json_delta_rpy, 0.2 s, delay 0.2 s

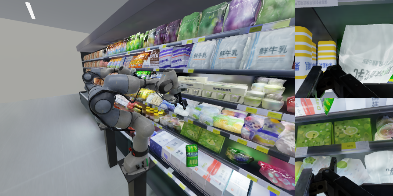R 351 -428 671, 47 -2 -88, 3 100 -1, 88. L 482 377 818, 88 5 -48, -5 100 0, 73. Camera -353 -946 993, 56 78 -27, 81 -58 0

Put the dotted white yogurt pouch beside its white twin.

{"left": {"position": {"x": -30.7, "y": -10.1, "z": 0.0}, "rotation": {"roll": 0.0, "pitch": 1.8, "yaw": 2.6}, "grip": 0.38}}
